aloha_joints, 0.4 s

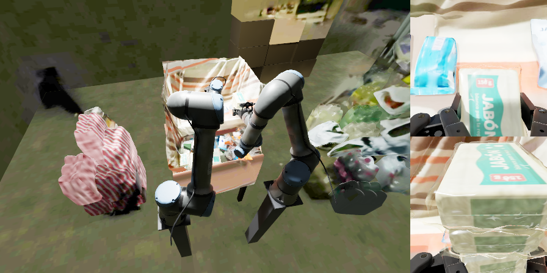R joints -53 -123 -137 57 56 13, 599 -208 150, 94 1 -33, 0 -100 0, 58. L joints -108 -124 -91 -33 100 -20, 681 -18 102, 40 4 -91, 4 -100 -2, 64. Camera -386 208 1004, 66 -12 -74, -17 -99 0
[-1.893, -2.157, -1.593, -0.572, 1.737, -0.346, 0.73, -0.922, -2.154, -2.398, 1.001, 0.972, 0.223, 0.66]

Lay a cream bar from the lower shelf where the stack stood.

[-1.860, -2.389, -1.274, -0.688, 1.699, -0.325, 0.35, -0.922, -2.154, -2.398, 1.001, 0.972, 0.223, 0.40]
